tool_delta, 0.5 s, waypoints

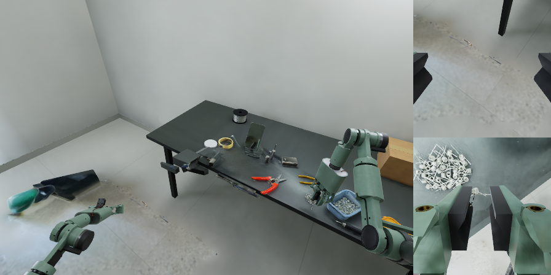R 471 708 531, -1 100 -1, 23 0 -97, 14. L -448 800 568, 0 67 74, 100 0 0, 75. Base. Camera 767, 0 58 82, 100 0 0

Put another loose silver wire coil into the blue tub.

R603528479500500500498 L500500500
